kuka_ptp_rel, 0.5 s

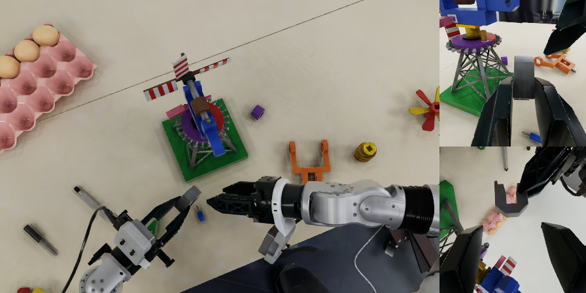R joints -46 -63 47 -33 -53 -11 21, 255 9 137, 43 79 -44, -28 58 76, 50. L joints -31 68 -55 -5 -57 -31 -25, 265 75 115, 44 -90 -5, -90 -44 -3, 17. Camera 141 53 829, 26 -9 -96, -33 -94 0

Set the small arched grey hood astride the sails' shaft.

R: PTP_REL {A1 -1.76, A2 4.18, A3 2.25, A4 2.38, A5 -3.37, A6 0.10, A7 1.00}
R: GRIP(49.0)
L: GRIP(0.0)
